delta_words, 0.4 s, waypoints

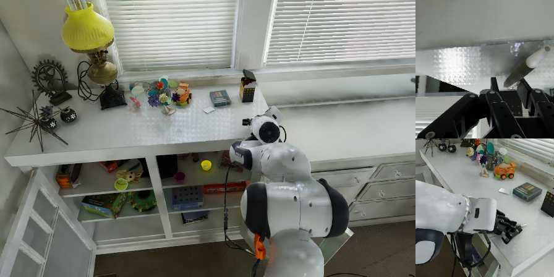R 225 776 890, 6 56 83, -100 0 7, 29. Camera 793, 0 71 71, 100 -1 0

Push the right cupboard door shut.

R right 1 up 24 near 10 tipaway 0 close 1
